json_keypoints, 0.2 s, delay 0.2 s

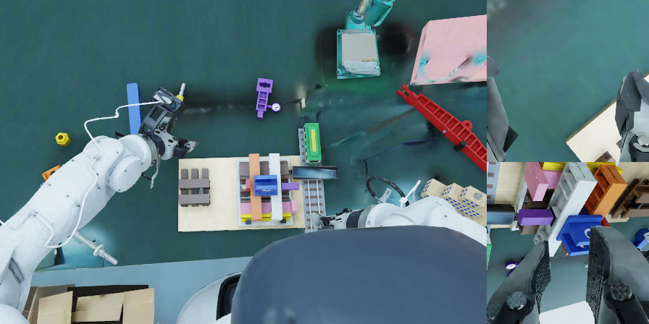R 258 -113 188, 15 42 -89, -34 87 35, 22. L 513 171 71, 46 -50 -74, -63 -77 12, 65. Camera 170 52 1050, 26 -2 -97, -7 -100 0
{"right": {"points": [240.1, -163.6, 295.3, 265.7, -131.1, 180.7, 251.2, -94.4, 195.6]}, "left": {"points": [457.1, 230.2, 158.9, 485.7, 138.0, 75.9, 539.3, 203.3, 65.4]}}

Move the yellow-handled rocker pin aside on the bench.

{"right": {"points": [240.0, -163.6, 295.3, 265.9, -131.2, 180.7, 251.2, -94.3, 195.7]}, "left": {"points": [484.9, 226.6, 166.3, 523.4, 149.4, 72.5, 564.3, 225.0, 66.6]}}
